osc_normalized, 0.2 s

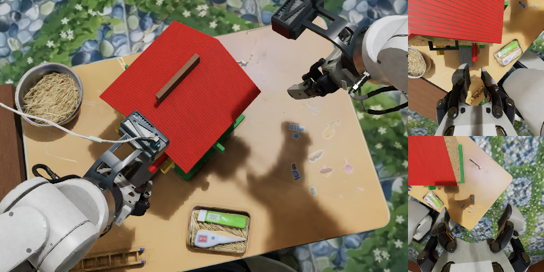R 430 -200 232, 32 27 -91, 65 -76 0, 112. L 310 87 152, 32 -38 -87, -77 -64 0, 23. Camera 164 8 949, 25 -4 -97, -14 -99 0

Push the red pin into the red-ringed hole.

[0.000, 0.000, 0.000, 0.000, 0.000, 0.000, -0.78, -0.009, 0.004, -0.017, -0.001, 0.010, 0.002, 0.75]
